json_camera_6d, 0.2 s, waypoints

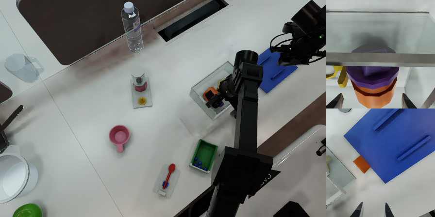R 403 -151 731, -9 26 96, 99 7 7, 21. L 190 -54 782, -18 11 98, -78 59 -21, 58. Camera 772, 0 -37 -93
{"right": {"position": [0.403, -0.151, 0.731], "rotation": [0.052, -0.964, 0.262, 0.994, 0.074, 0.075], "gripper": 0.021}, "left": {"position": [0.190, -0.054, 0.782], "rotation": [0.596, 0.803, 0.018, -0.782, 0.585, -0.213], "gripper": 0.058}}

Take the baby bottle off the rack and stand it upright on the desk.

{"right": {"position": [0.403, -0.151, 0.731], "rotation": [0.052, -0.963, 0.263, 0.995, 0.074, 0.074], "gripper": 0.020}, "left": {"position": [0.173, -0.067, 0.737], "rotation": [0.759, 0.649, 0.050, -0.637, 0.756, -0.151], "gripper": 0.057}}
